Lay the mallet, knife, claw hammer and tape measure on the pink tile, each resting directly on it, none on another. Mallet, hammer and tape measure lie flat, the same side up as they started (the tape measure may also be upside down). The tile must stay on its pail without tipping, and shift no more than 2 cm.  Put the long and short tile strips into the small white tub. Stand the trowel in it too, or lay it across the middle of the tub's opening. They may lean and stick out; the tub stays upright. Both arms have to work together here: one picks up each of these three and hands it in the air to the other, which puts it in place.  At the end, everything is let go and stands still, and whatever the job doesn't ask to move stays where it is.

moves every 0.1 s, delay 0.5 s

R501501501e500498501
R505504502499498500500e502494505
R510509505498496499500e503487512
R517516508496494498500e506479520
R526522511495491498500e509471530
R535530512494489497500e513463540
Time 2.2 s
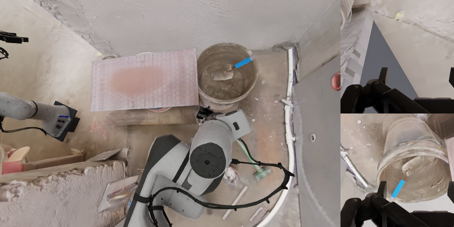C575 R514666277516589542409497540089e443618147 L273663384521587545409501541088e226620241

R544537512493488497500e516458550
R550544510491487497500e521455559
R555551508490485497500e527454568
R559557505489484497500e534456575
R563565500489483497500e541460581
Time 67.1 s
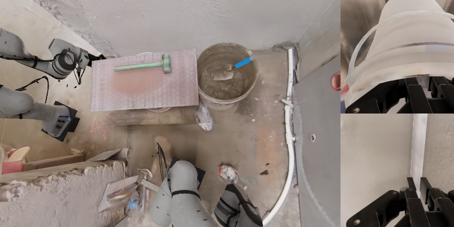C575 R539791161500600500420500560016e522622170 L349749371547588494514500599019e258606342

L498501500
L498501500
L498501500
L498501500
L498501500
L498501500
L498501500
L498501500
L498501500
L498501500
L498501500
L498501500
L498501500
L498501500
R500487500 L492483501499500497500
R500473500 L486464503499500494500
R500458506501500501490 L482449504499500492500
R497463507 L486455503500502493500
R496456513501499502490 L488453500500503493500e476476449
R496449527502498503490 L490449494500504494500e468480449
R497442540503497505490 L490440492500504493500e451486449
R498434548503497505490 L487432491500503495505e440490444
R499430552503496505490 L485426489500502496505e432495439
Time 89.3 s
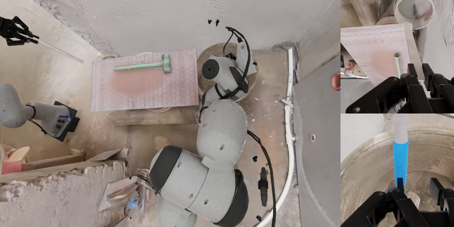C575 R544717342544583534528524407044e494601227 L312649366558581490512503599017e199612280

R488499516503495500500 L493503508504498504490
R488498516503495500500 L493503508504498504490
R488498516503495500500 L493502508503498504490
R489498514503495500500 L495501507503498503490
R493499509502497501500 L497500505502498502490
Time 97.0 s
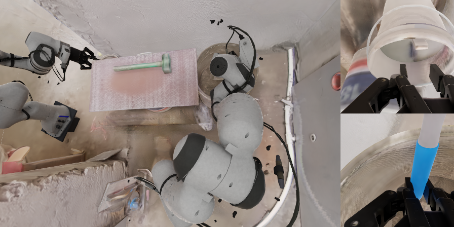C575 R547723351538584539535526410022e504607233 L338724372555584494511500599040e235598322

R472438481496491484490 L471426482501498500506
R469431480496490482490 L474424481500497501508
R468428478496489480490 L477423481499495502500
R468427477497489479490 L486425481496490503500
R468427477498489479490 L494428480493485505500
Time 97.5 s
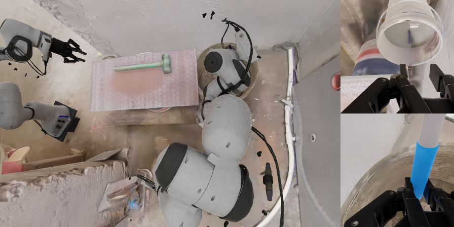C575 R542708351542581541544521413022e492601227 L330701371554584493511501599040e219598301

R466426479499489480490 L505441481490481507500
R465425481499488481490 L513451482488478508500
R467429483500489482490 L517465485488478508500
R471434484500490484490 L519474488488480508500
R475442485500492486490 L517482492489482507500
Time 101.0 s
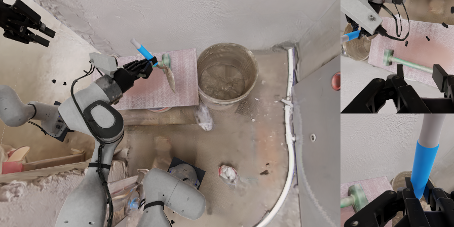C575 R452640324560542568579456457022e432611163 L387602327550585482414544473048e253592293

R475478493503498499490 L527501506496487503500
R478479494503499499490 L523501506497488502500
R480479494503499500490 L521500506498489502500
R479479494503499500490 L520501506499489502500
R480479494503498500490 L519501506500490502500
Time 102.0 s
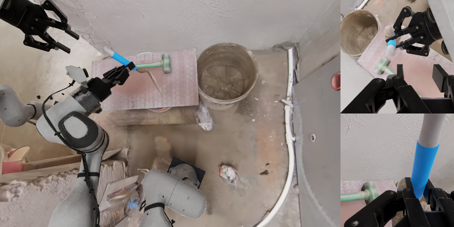C575 R434637320559535573577448462022e430615159 L406603321548585478425526439048e269594303

R488480495 L511501509501494500500
R490480496503499501490 L509501509502495500500
R490480496 L507500509502495500500
R490480496 L507500509502495500500
R490480496 L507500509502495500500
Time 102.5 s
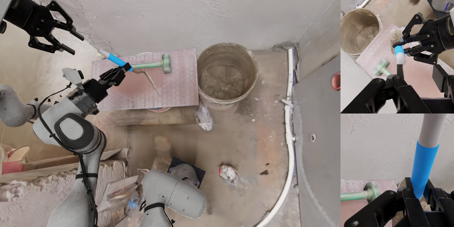C575 R431636319559534573576447463022e430615158 L410604320548585478428523434048e271595304

R492482496 L506501507502497500500
R495488496 L504501505
R499494498 L502501503
L500500502
R502502501
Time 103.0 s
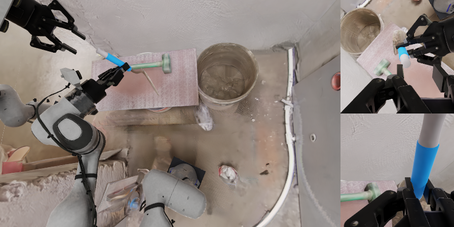C575 R430634319559533574576447463022e430615158 L411603321549585479430524433048e272595305

R501503501 L498499501
R501503501
R501503501
R501503501
R501503501
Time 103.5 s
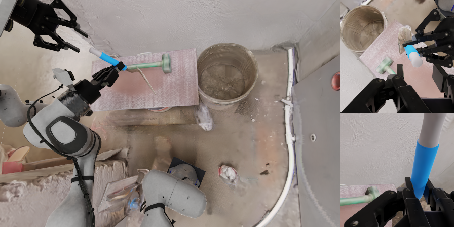C575 R428631318558532575577448462022e431616157 L412604322549585481431524432048e274596306

R501502501
hold
hold
hold
hold
L504511497501499501500
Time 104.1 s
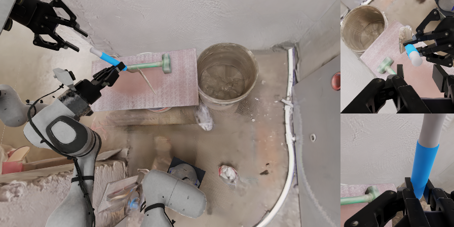C575 R429631318558532575577448462022e431615157 L412604322549585481431524432048e274596306

L509519495
L512524493502499500500
L513521494
L512519495
L510516495
L510515496
L509514496
L509513496
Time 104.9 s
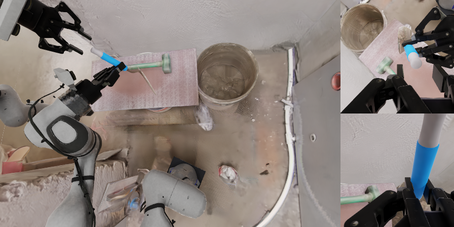C575 R429631318558532574577448462022e431615157 L414608321548586482431525432048e274596305

L508510497
L508510497
L509510497
L508509497
L507508497
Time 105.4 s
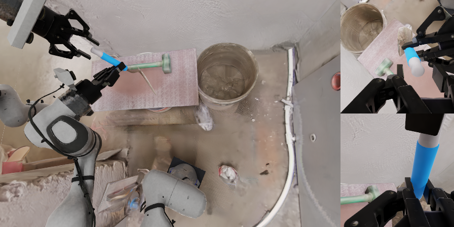C575 R429631318558532574577448462022e431615157 L416613320548586482431525432048e274596305

L506506498
L506504499500498499460
L505503499500498499460
L505503499500498500460
L504503499500499500464
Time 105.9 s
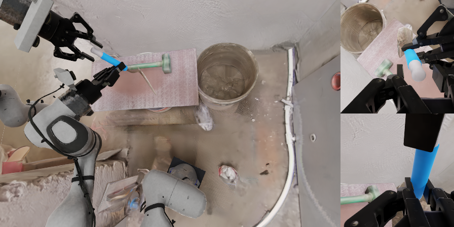C575 R429631318558532574577448462022e431615157 L418615319548586482431525432048e274596305

L503502500500499500473
L502502499500500500479
L501502499500500500480
L501502499500500500480
L501502499
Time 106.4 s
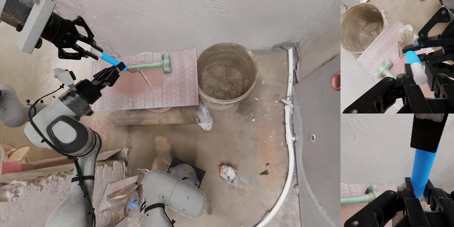C575 R429631318558532575577448463022e431615157 L419616319549586483432526432020e274596305

hold
hold
hold
hold
R498499500
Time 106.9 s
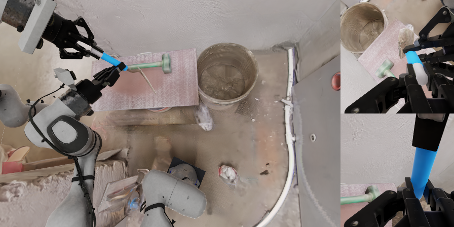C575 R429632318558532575577448463022e431615157 L419616319549586483432526432020e274596305

R498499500
R498499500
R498499500
R498499500
R498499500
R498499500
R498499500
R498499500
R498499500
R498499500
R498499500
R498499500500500500525
R498499500500500500525
R498499500500500500525
R504504499499502500516 L500495502
R510509499498502499507 L499488506
R510510499498503499500 L498486506
R509509498 L497487506
R506507498 L496491505
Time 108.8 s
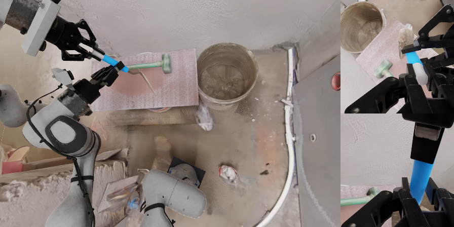C575 R426629319557531576578449463040e431615157 L419619317547586482431524432020e275596305

R504504497 L496495503
R502502497 L496499501
R500500498 L497502499
R499500498 L497503499
L497503499
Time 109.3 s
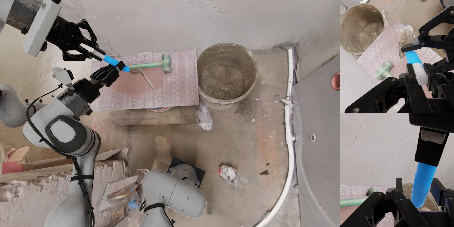C575 R428631319558532575577448463047e430615158 L420616318550585483432526431020e275596305

L498502499
R493496491
R487493484
R481489477 L488500504503504499490
R478486473 L476500509506508497490
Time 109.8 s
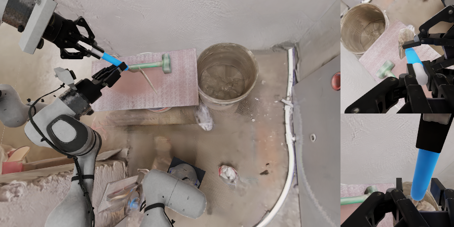C575 R429632319559532574576448462047e431616157 L419616319549585484432526431020e274596305

R488501471500505506500 L465501513509511496490
R499516471499510511500 L458501513510513495490
R507529473499514514500 L456501512510513494490
R511534474499516516500 L456502511510513493490
R513537475500517517500 L457503512510513493490
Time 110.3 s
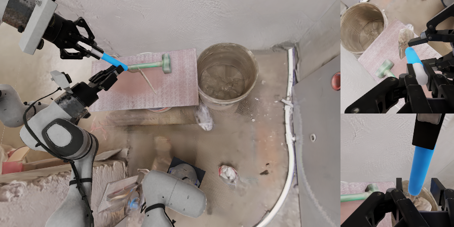C575 R425630314559532574576447462047e432616155 L418616320549586484430528434020e272595303

R513538474500518518500 L458503512510513492490
R513538473500518518500 L459503513510513492490
R513538473500518517500 L460503513510513492490
R512538472501518517500 L461503513510513491490
R512538472501518517500 L462503512510513491490
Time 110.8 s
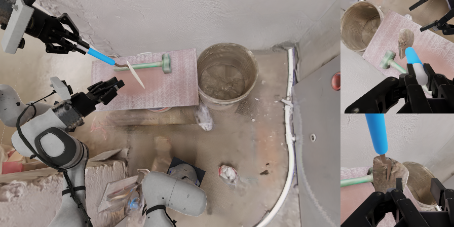C575 R426639303565543563576458451047e434618152 L403615326550586487421538451020e261593297

R511538472502518516500 L462502512510514491490
R510538472502519516500 L462502511510514491490
R507538471502520515500 L463501510509514491490
R506538471502520514500 L464501509509514491490
R504537472503521514500 L465501509509514491490
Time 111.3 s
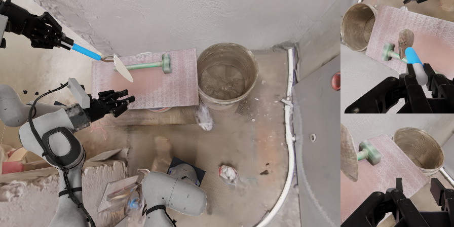C575 R431654293567558546570472434047e434618152 L387616332552585489417548471020e247592290

R503537472503521513500 L465502508509514491490
R502537472503521513500 L465502508508513491490e468510485
R502537472503522513500 L466503508508513491490e469511486
R502537472503522513500 L466504509507512492490
R503537472503522512500e505505492 L465505511507511493490
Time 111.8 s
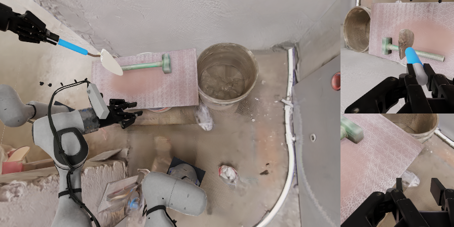C575 R433669282564571529555483418047e434619151 L372616338555583491417555493020e236594285

R503537472503522512504e506505491 L465506511506510493490
R502538472503522512500 L465507511505510494490
R501538471503521512500 L467508510504509495490
R500538471504520511500 L470509509503508495490
R501532475504517509500 L476508506502506496490
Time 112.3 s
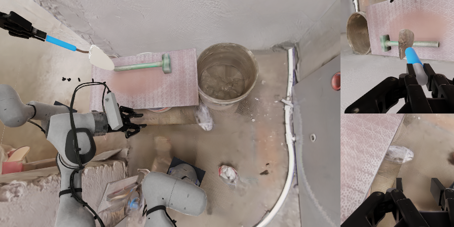C575 R433683271558581512533491406047e434620150 L358617344559580492421560512020e226597280

R500531473504515507500 L479508506502505497490
R498531472504513506500 L479508506502505497490
R497531471504512505500 L479509508502505498490
R496532469505511504500 L478510509502504498490
R495532469505510503500 L477510510502504498490
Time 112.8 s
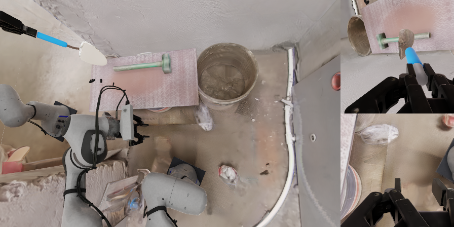C575 R433698260547588498508493401051e436621148 L346619350562578492425562523020e219601278

R495531469505509502500e522517477 L477510510502503498490
R495530469505508501500 L477511510502503498490
R494530470504508502500 L477511511502502499490
R493530471504508502500 L477512510
R494531472504508502500 L477512511501502499490
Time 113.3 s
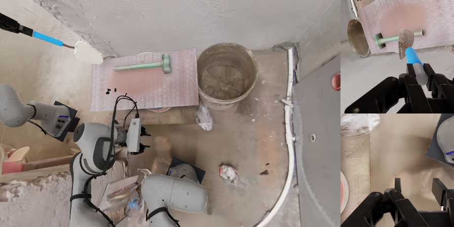C575 R430710248540591492494493400051e441624143 L338622354563577491428563528020e215603277

R493531472505508502500 L478512511
R493531474505507502500 L478512511
R493531474505507502500 L478512511501502499490
R493532475506507502500 L478511511
R493532477506507502500 L479511510501503499490
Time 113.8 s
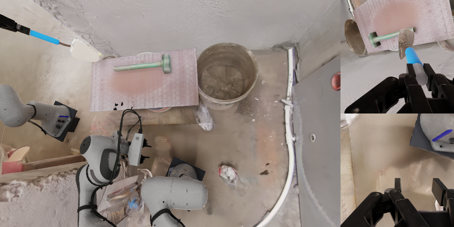C575 R426722235538592488485493401051e448627138 L329626359564576491429563531020e212605276

R492532478506507503500 L479511510501503499490
R490533478506507503500 L478511511
R489533478505507504500 L479511511
R488533476504507504500 L479511511501502498490
R488534475504507505500 L479512511
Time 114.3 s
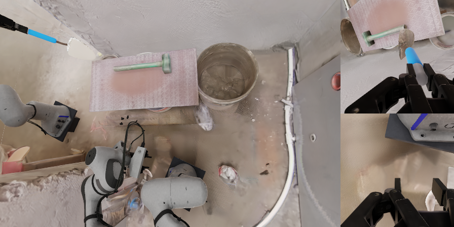C575 R422734220537592485477493403051e455629134 L321630364564576491429563532020e210606275

R487533475504507506500e513497501 L479512510
R487533475504507506500 L479512509501502499490
R486533475504506507500 L479511509
R485532476504506507500 L480511509501503499490
R483531475503506508500 L479511510501503499490
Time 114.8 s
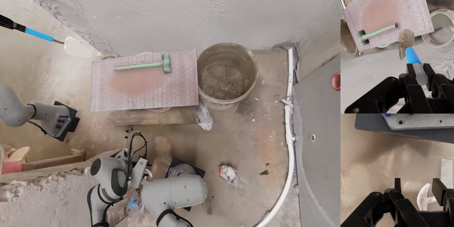C575 R418746209533593484470494405051e460631132 L313634370564576491430563534020e208607275

R482531475503506508500 L480511510501503498490
R481529476503506507500 L481510510
R485521484503505506500 L487508506
R486517488504505505500e498495503 L489507505
R486514491504505505500e497495503 L492506504
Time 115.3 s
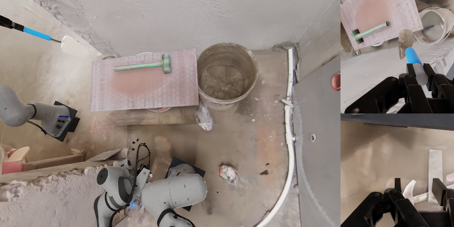C575 R414758196525595482464492407051e464632132 L304638374564576491431563535020e207608275

R487514491503505505500 L492505504
R488512492502504505500 L493505503
R489510496502504504500 L494504503
R489508498503504504500 L495504503
R489508500503504504500 L496503502
